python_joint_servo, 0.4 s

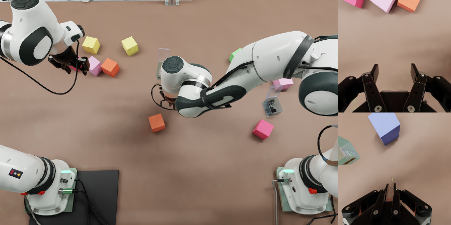R joints 39 34 21 -111 -20 142 111, 314 9 44, 0 -1 -100, -62 -78 0, 20. L joints -19 -22 -1 -148 0 126 -14, 380 391 241, 0 0 -100, -12 -99 0, 63. Camera -95 17 1036, 35 1 -94, 0 -100 -1
right.servo_j([0.673, 0.590, 0.374, -1.932, -0.341, 2.470, 1.936])
right.gripper.move(0.020)
left.servo_j([-0.337, -0.386, -0.022, -2.591, 0.003, 2.208, -0.245])
left.gripper.move(0.063)

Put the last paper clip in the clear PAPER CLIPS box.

right.servo_j([0.687, 0.643, 0.337, -1.921, -0.353, 2.517, 1.955])
left.gripper.move(0.062)
